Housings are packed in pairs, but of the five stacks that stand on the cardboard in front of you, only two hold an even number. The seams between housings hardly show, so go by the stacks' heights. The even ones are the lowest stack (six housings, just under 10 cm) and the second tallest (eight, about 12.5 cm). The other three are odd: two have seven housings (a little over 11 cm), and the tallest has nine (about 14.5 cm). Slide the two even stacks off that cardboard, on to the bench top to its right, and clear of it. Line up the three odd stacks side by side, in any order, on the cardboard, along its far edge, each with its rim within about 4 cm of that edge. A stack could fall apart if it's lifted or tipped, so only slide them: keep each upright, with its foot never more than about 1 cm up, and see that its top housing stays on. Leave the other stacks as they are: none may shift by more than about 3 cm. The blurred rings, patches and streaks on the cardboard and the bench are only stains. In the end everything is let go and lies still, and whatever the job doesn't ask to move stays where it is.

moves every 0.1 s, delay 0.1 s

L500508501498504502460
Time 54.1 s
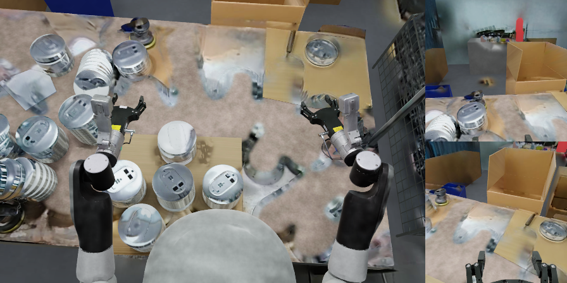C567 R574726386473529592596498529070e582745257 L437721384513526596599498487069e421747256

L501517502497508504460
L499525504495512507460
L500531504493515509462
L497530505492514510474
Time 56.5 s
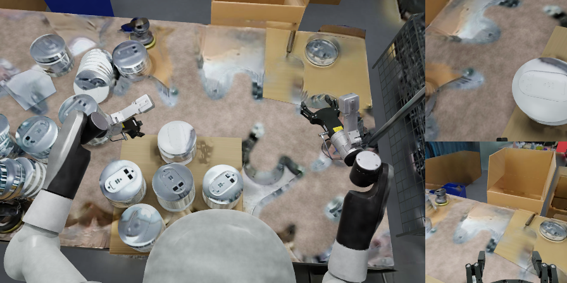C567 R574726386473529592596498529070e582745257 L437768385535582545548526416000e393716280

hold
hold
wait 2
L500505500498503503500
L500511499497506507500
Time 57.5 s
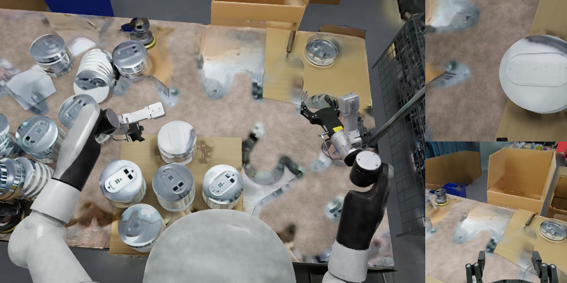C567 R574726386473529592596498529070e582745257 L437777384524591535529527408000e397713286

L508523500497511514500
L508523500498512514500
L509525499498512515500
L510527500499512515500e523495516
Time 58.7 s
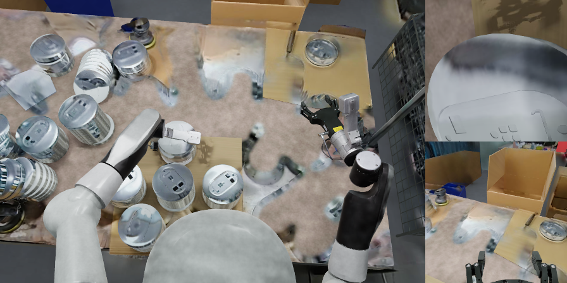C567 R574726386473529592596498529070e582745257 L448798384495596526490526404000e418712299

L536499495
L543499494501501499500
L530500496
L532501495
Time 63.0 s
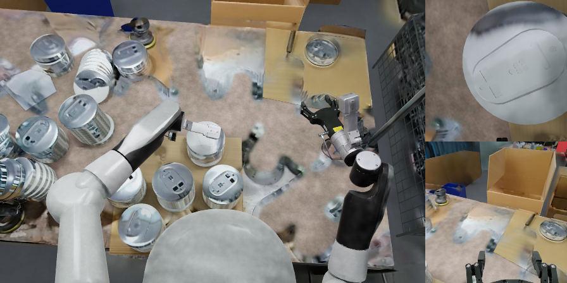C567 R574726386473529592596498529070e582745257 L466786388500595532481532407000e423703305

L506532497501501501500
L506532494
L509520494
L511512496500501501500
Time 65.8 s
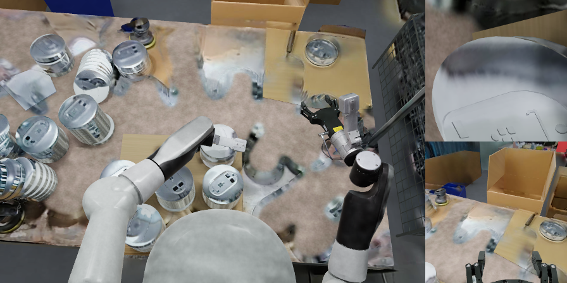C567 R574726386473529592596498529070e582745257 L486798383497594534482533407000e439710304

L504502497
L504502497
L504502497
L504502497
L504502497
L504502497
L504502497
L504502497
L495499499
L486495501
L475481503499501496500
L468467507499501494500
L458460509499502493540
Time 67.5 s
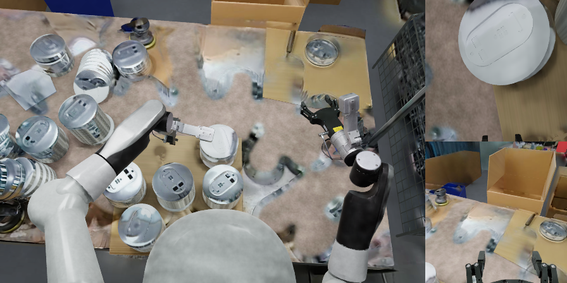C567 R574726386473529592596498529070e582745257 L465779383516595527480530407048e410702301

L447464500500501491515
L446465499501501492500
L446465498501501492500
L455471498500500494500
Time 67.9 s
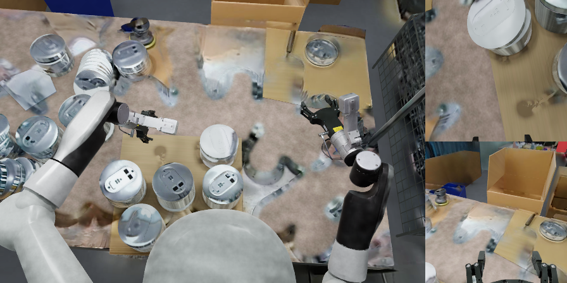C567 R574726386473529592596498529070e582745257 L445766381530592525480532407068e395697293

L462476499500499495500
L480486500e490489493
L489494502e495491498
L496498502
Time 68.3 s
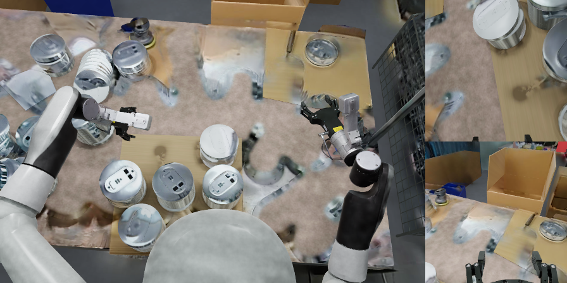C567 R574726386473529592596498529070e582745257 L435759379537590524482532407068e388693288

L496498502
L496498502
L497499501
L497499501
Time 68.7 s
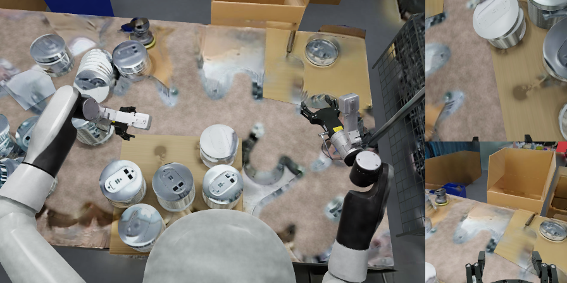C567 R574726386473529592596498529070e582745257 L434758380536590525482533407069e388692288

L498499501
hold
R499499501e500500500
R496497503501500501500e499500501
R490494507503500503500e497501503
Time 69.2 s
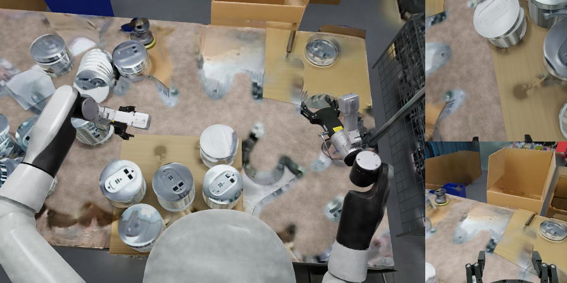C567 R574726386473529592596498529070e582745257 L434758380536590525482533407069e388692288

R485492510505500505500e495501504
R480490512505501507500e493502505
R478488514505501508500e492502507
R474485516506501509500e491502509
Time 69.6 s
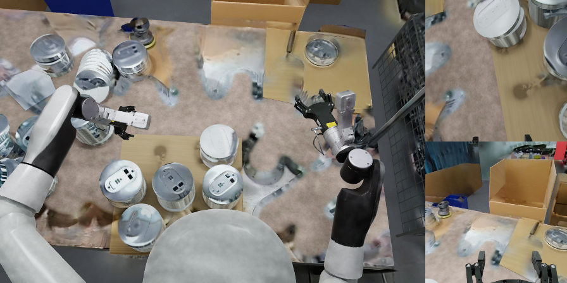C567 R568722390473521594596504527070e580745258 L434758380536590525482533407069e388692288

R473485516506503512500e490502509
R471485516505503514500e488502510
R470487516504503515500e487501511
R469488516503504517500e487501512
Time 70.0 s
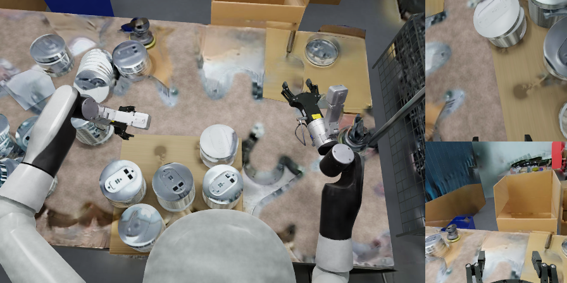C567 R558716397475509596595519523070e576746262 L434758380536590525482533407069e388692288

R468493514500505518500e486500512
R468498513497505519500e486500512
R466504511495505520500e485499513
R464510509492505520500e485499513
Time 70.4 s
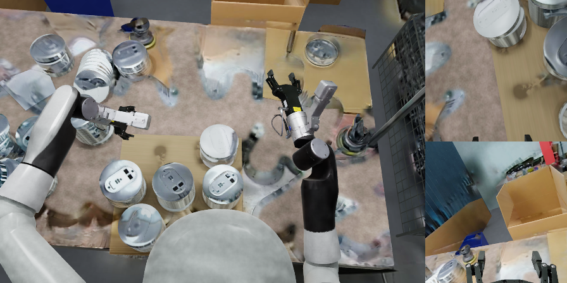C567 R546715402482504598588545514070e571746266 L434758380536590525482533407069e388692288

R461517506489504519500e485498513
R458523502486504518500e485498513
R455529497483503517500e484497512
R451532491482502516500e485497512
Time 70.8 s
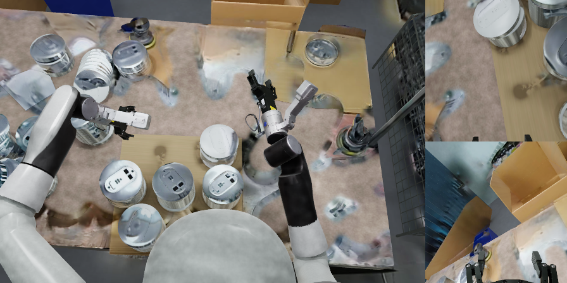C567 R531724404487519597572569496070e565746271 L434758380536590525482533407069e388692288

R450535486480501514500e486497511
R448537480479499511500e486496511
R449535475479498509500e486496510
R451534470479498508500e487496509
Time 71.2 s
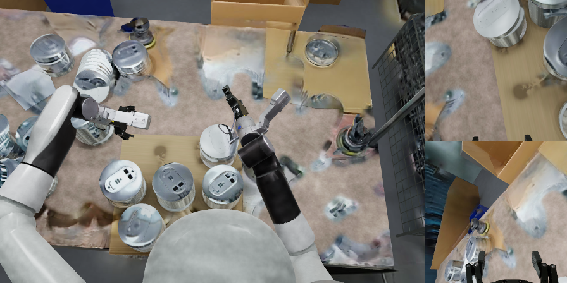C567 R512740396482545587558577472070e559744275 L434758380536590525482533407069e388692288

R454531467479497506500e488496509
R459527466481496504500e490496508
R465522467484497502500e491496507
R471519469486497501500e492497506
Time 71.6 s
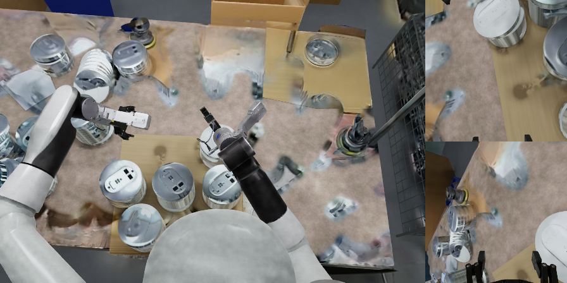C567 R495754382475568569554569452070e555743278 L434758380536590525482533407069e388692288

R476514474488497501500e493497505
R483509481491497500500e495497504
R490504489495498500500e497498503
R496500496e499499501
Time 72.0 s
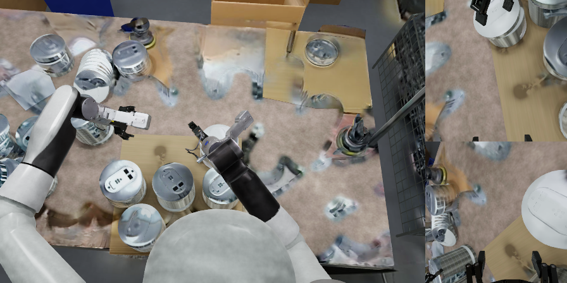C567 R486760372472578557555561443070e552742280 L434758380536590525482533407069e388692288

hold
Re497501498
Re496502497
Re496502497
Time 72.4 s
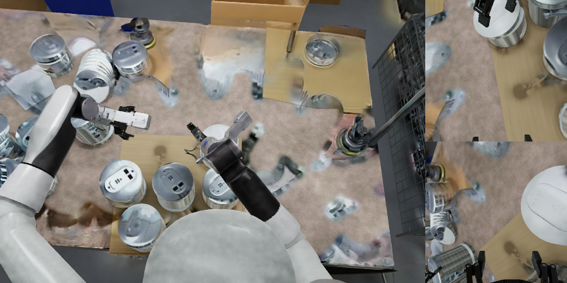C567 R486760372472578556555561443070e553741281 L434758380536590525482533407069e388692288

R489509502499502504460
R479517503498505507460
R475527501494508507460e490497504
R475530500491509506461e490493510
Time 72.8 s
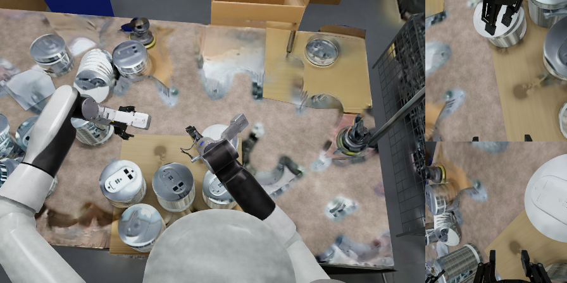C567 R481764373470577556548563438033e550742281 L434758380536590525482533407069e388692288

R483522504494507503473
R489524504492509503489
R494531504489512502500
R500534505487513502500e490487516
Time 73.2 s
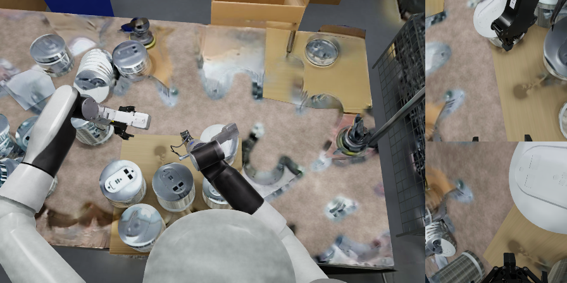C567 R475776374473583550535556425000e545739283 L434758380536590525482533407069e388692288

R503532505487513502500e494484519
R512532508489514498500
R509533505488513499500
R502519502493507500500
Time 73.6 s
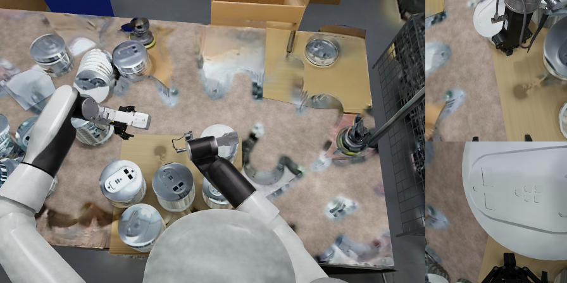C567 R477790375481591538518541411000e540734289 L434758380536590525482533407069e388692288

R503515503495506500500e499488512
R503521502494507500500e497486514
R515515505497504498500
R513504503
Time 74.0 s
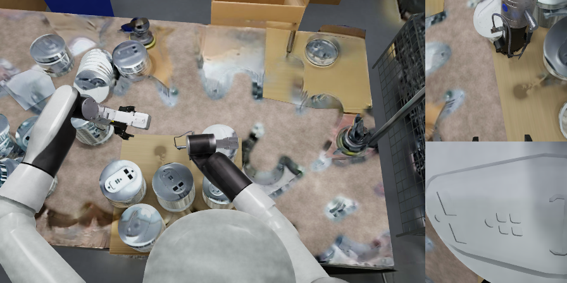C567 R479798376484594531509533406000e538730292 L434758380536590525482533407069e388692288

R515501503500501499500
R517502501
R522501502500502499500e520499505
R527502503500503498500e523498506
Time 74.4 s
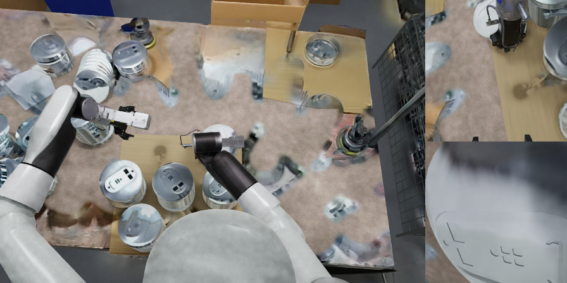C567 R484798377485594531508532406000e542730293 L434758380536590525482533407069e388692288

R539502508500504496500
R543502509499505497500
R530501506500503498500
R530502505500503498500
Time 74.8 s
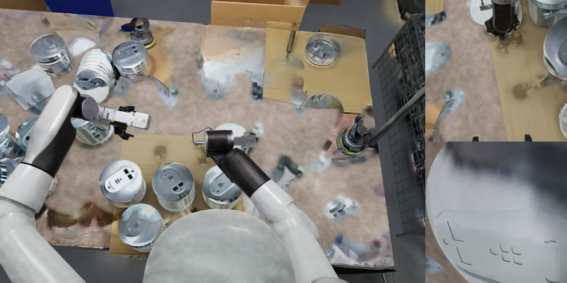C567 R496798379489594531505532405000e550730294 L434758380536590525482533407069e388692288

R534502504499503499500
R530504504499503499500
R532505503499503499500
R534504502500503499500
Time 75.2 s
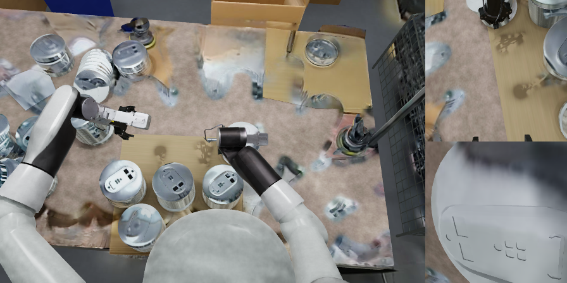C567 R506798381490594531503532405000e556730294 L434758380536590525482533407069e388692288

R532503502500503499500
R530504501499503499500
R530503501
R531503502
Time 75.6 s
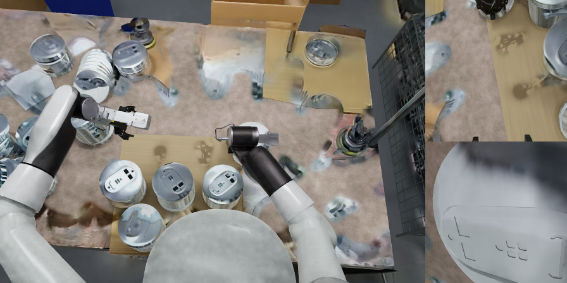C567 R516798382491594531501532405000e562731293 L434758380536590525482533407069e388692288

R527503501500502499500
R522503500
R519503500500502500500
R516503500e503504495
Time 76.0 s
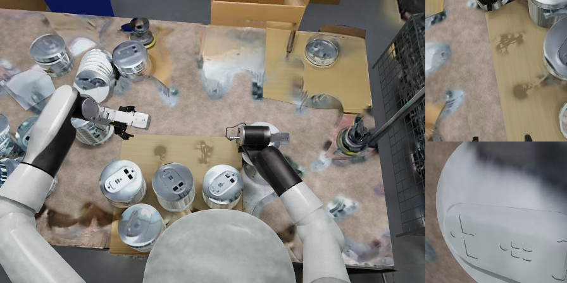C567 R524798383492594532499532405000e566731292 L434758380536590525482533407069e388692288

R514503500e501504495
R509504498
R508503498
R511503498
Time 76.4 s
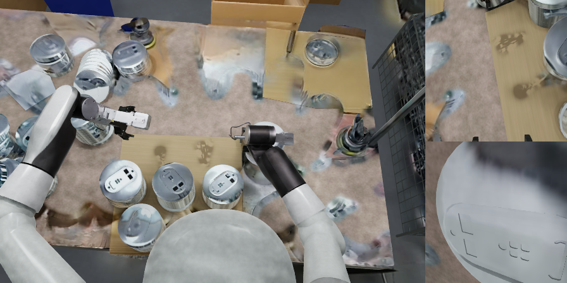C567 R527798383491594532499532405000e567732290 L434758380536590525482533407069e388692288

R514504499499502499500
R513504499
R510504499
R509504499
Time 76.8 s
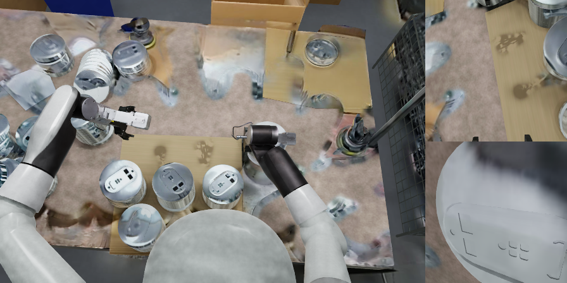C567 R529797383491594532498532405000e568732290 L434758380536590525482533407069e388692288

R508504499
R508504499
R508504499
R508504499
R508504499
R508504499
R508504499
R508504499
R508504499
R508504499
R508504499
R499501499
R490498500
R486481502505495498500
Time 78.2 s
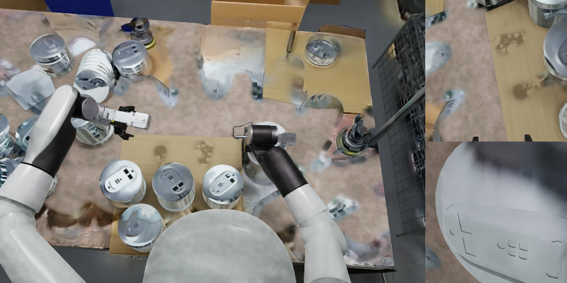C567 R529797383492595532497532405000e569732290 L434758380536590525482533407069e388692288

R484465504510490498500
R489460502512487498540
R490462499513485497540
R491463494512485497540
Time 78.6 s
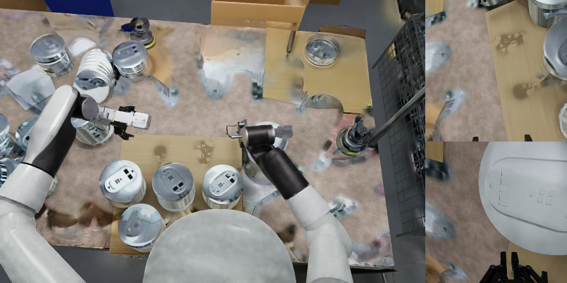C567 R523783385489589543512544411018e572732289 L434758380536590525482533407069e388692288

R490464489511484497540
R490467478510483497528
R489470468510483497515e533493485
R490482464507486497500e530493485
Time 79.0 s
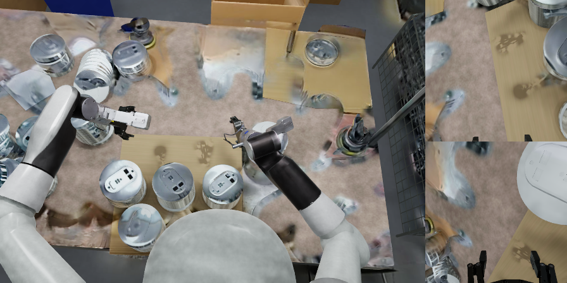C567 R517766377479581555536559427068e583730284 L434758380536590525482533407069e388692288

R492490465504488497500
R491494465503489498500
R494497475502492499500
R494499474500493499500
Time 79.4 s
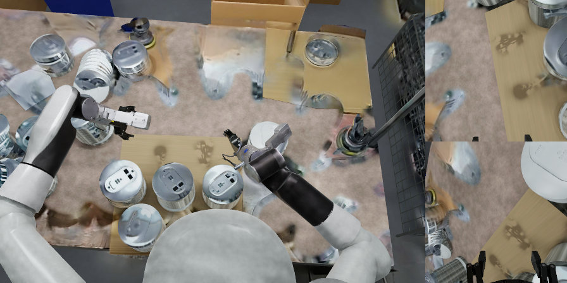C567 R514762365473579556547561436068e592729279 L434758380536590525482533407069e388692288

R493498468500491498500
R491498464501490498500e517491491
R495500474500493498500e514491495
R496500475500493498500
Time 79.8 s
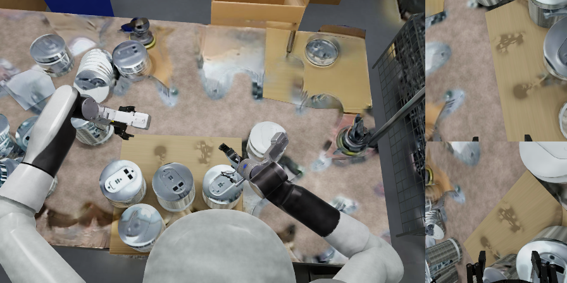C567 R511761353468579553555561443068e597727276 L434758380536590525482533407069e388692288

R494499469500491498500
R492502462498489498500
R495502473498493498500
R496503474498493497500
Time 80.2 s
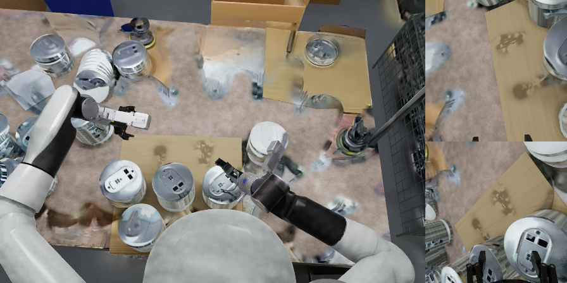C567 R508760341464580548564559450068e601724273 L434758380536590525482533407069e388692288

R496503470498491497500e509491498
R496504471498491497500e510490498
R498502479499493497500
R498501485499495499500
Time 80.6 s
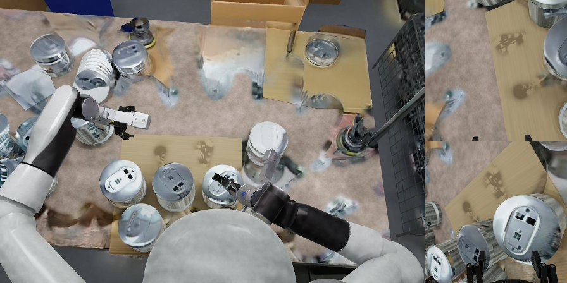C567 R507762330463583542571554456068e604722272 L434758380536590525482533407069e388692288

R498502487499496499500
R499503488498496498500
R499503488498496498500
R498502491499497499500
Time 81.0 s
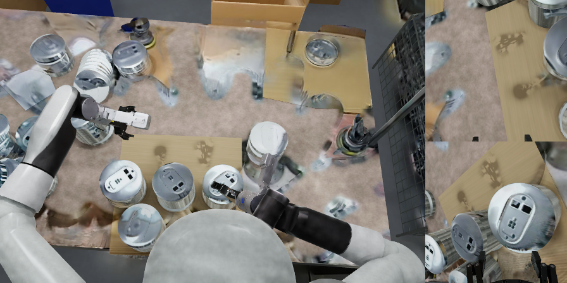C567 R506762325462584538575552459068e604721272 L434758380536590525482533407069e388692288

R499502492e504493503
R499502493499498499500e504492504
R500501494500497498500
R499501494500497499500
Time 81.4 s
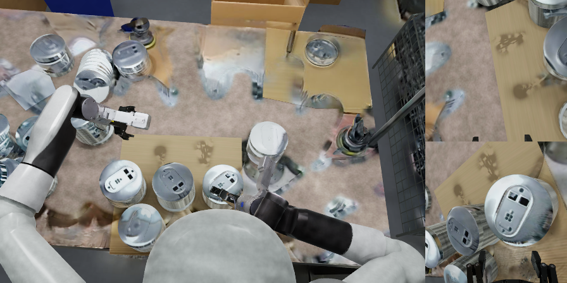C567 R505763322462585535577550461068e605719273 L434758380536590525482533407069e388692288

R500501497
hold
hold
hold
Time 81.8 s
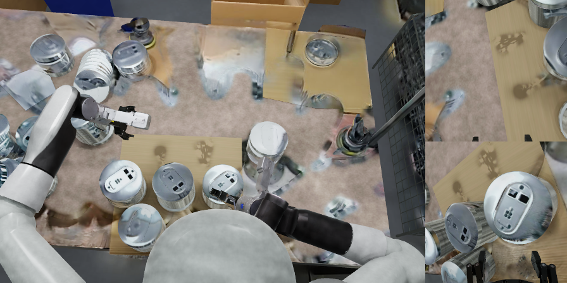C567 R505763321462586535578550462068e606719273 L434758380536590525482533407069e388692288

R499507489498496498500
R499514479497491497500
R498522475496489495500
R499529476496488494500
R497526480496490495500
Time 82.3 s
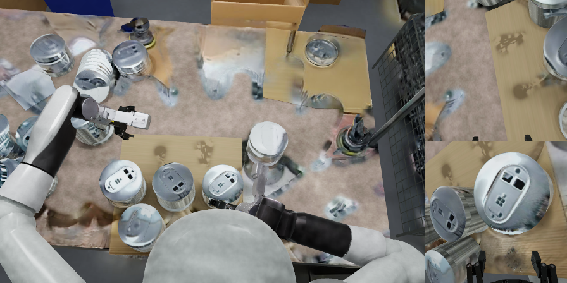C567 R505770313463589527585544471068e605719272 L434758380536590525482533407069e388692288

R499529488496491493500
R499534494497490491500e487504516
R498530498497491492500e488501517
R499528505498492491500
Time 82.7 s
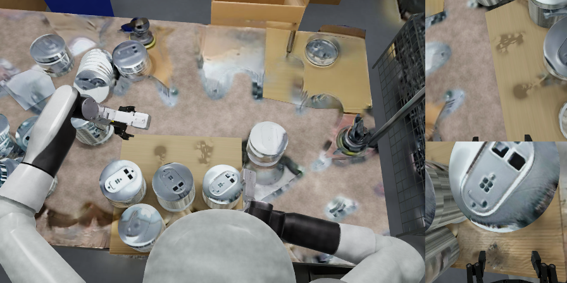C567 R505783308470594516593533482068e602721275 L434758380536590525482533407069e388692288

R499531509498492490500
R498528508498493491500
R499522509498496493500
R499520511498497494500e486497518
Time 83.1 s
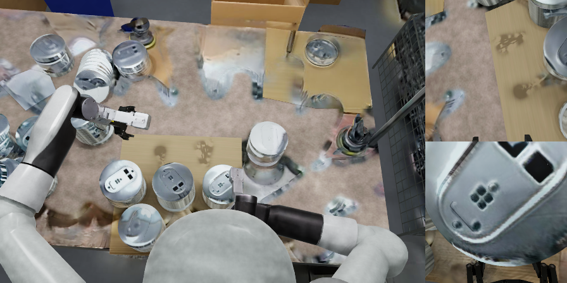C567 R505794311481598510597520490068e595724282 L434758380536590525482533407069e388692288

R500512514499498497500e491492517
R500502518
R502498519
R502498519501498500500
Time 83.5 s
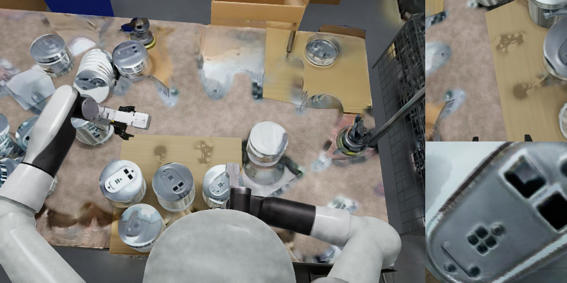C567 R506799316485598508598516492068e591722286 L434758380536590525482533407069e388692288

R503497525501497500500
R504497532501497500500
R505496538502498500500e495489513
R505496538502498500500e494489513
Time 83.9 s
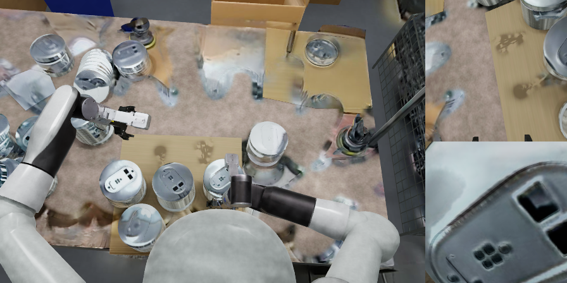C567 R507799324484598507599516498068e590720289 L434758380536590525482533407069e388692288

R506497537502497499500
R504497532501497499500
R502497523
R501497521501499500500
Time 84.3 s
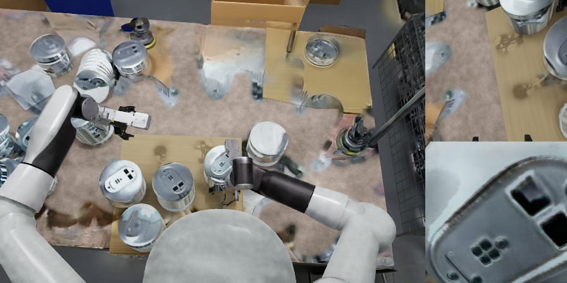C567 R508798335484599506599516502068e587717294 L434758380536590525482533407069e388692288

R501497519
R501497519501499500500
R501497516
R500497514
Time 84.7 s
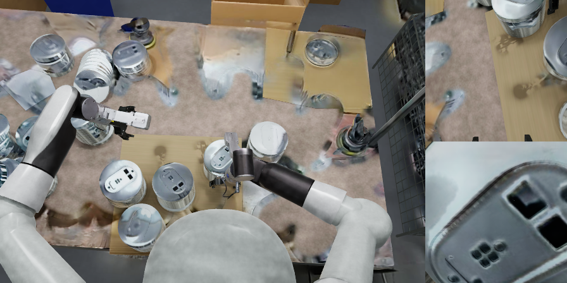C567 R509798341484599505599516505068e585716296 L434758380536590525482533407069e388692288

R500497512502500501500
R500497512
R502497512501499500500
R502497513
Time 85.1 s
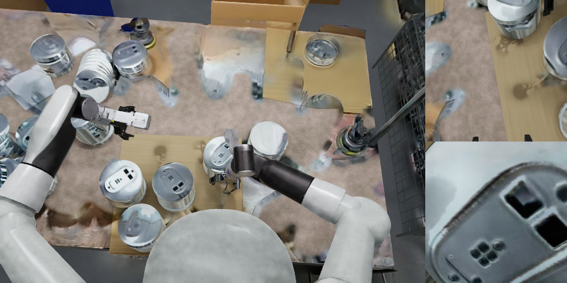C567 R509798344483598505598516506068e584716296 L434758380536590525482533407069e388692288

R500497509e496504500
R500498506e497505498
R499500502
R498499502
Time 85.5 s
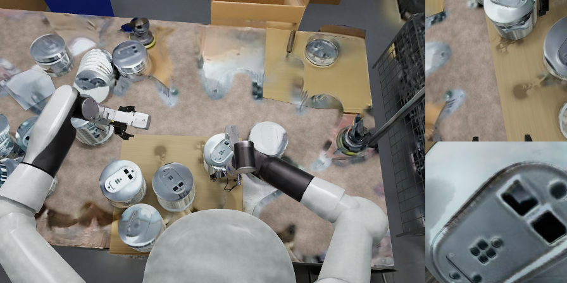C567 R510798346484598506599516506068e584716296 L434758380536590525482533407069e387692288

R499499502
R499499502
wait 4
R501497491 L496497487499498503500
R502494482 L492493473497496505500
R508486481502498501500 L490492466497496505500
R513479486504497503500 L490492466497496505500
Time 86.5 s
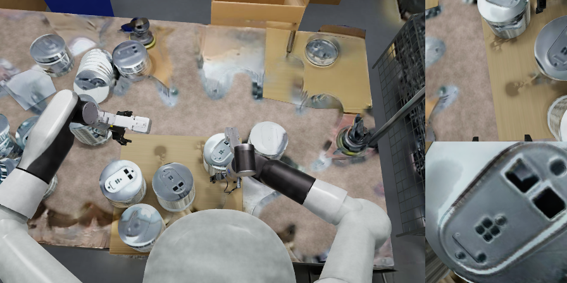C567 R509795343483598508598517507068e586716295 L432756373531592524485530406069e384690284

R517476491506498503500 L490494465496497505500
R513486493503499501500 L495495477498498503500e490486488
R515484495503499501500 L495497477498498503500e490486487
R519476496505498502500 L494497470497498504500
